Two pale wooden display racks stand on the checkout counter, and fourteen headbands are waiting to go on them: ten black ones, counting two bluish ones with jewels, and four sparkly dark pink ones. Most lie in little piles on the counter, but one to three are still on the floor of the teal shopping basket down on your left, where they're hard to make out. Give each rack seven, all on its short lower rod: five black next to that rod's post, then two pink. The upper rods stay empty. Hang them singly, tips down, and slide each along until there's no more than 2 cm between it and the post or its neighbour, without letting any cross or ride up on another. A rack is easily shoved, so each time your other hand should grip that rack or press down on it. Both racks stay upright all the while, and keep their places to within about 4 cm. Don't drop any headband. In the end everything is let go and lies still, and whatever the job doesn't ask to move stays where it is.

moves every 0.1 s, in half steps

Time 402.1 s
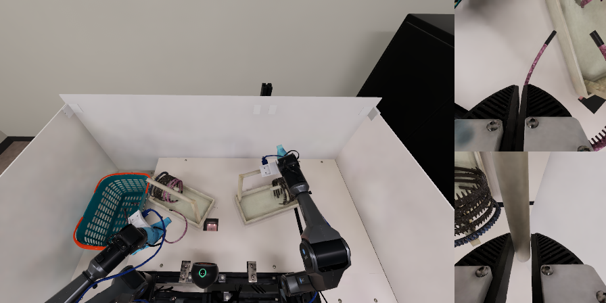C550 R567675378528577557473449582017 L437709310500594533575478562003

L453568504491504533499
L459560500491502529498
L461562495491502527499
L464560492491502522498
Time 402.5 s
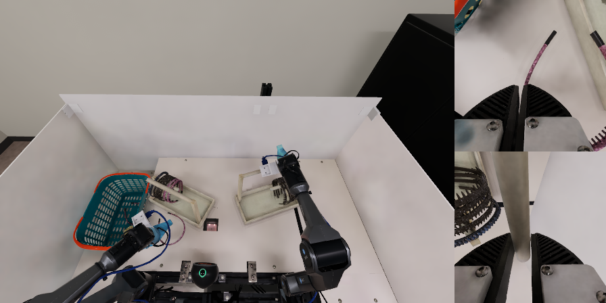C550 R567675378528577557473449582017 L432718310487595529578492562003

L467556491492502520499
L477550493494502515499
L483546495496502509499
L487542495497500507499
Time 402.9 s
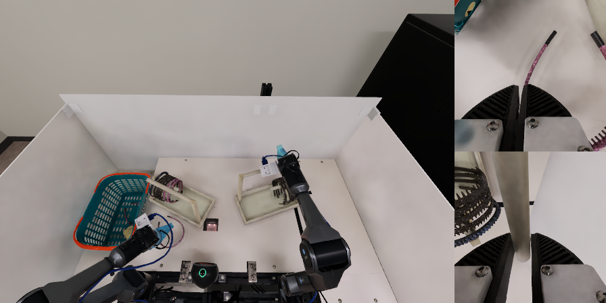C550 R567675378528577557473449582017 L429726310482595527579497562003

L487530495498500506499
L487524495
L487524495
L485526494498500506499
